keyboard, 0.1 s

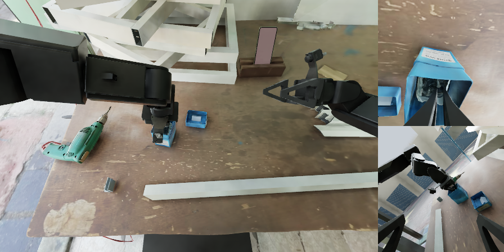R 227 350 308, -100 1 0, 1 71 70, 99. L -99 483 287, -13 99 2, -99 -13 0, 8. Base. Camera 560, -1 86 51, 100 2 0

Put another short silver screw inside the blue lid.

L> f1 x1
